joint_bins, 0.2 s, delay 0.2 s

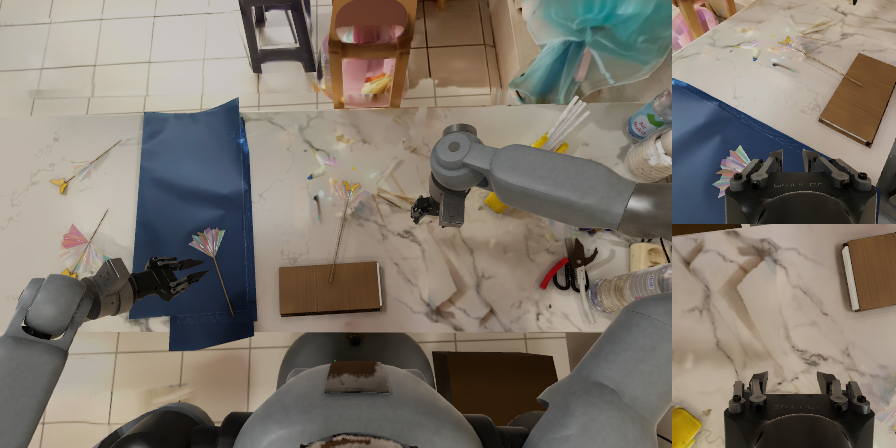R joints 25 49 -87 101 -9 25 -65, 388 -175 99, -12 2 -99, 12 99 0, 59. L joints 145 -31 -85 -120 -33 21 50, 279 335 152, 35 -51 -79, -81 -58 2, 25. Camera 141 4 1055, 25 4 -97, 1 -100 -4

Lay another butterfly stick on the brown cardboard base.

131 113 127 130 116 139 133 149 130 144 126 135 138 119 141 59
